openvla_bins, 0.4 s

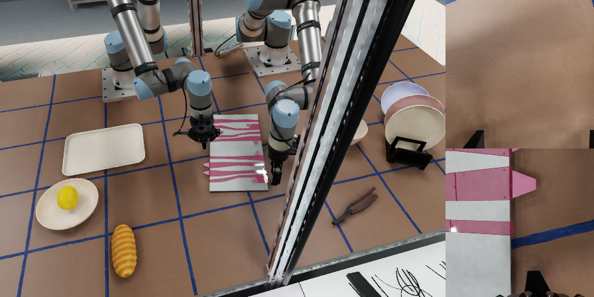R -71 -11 1209, 1 67 75, -100 2 -1, 0. L 185 96 1135, 0 67 75, -9 74 -66, 88. Camera 918, 0 -67 -75

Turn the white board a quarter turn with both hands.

127 129 130 128 128 128 1 128 129 129 128 128 128 253
